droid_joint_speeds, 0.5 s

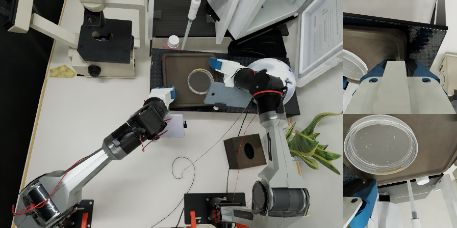R joints -5 98 -88 19 49 -49, 516 -261 185, 59 14 -80, 1 98 18, 11. L joints -52 116 -110 17 63 -101, 407 -83 176, 47 -26 -84, 4 96 -27, 11. Camera 152 -5 854, 24 -13 -96, -3 -99 13

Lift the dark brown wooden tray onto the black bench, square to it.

[-0.01, 0.00, 0.09, 0.05, -0.08, -0.07, 1.00, 0.01, -0.04, 0.16, 0.02, -0.13, -0.03, 1.00]
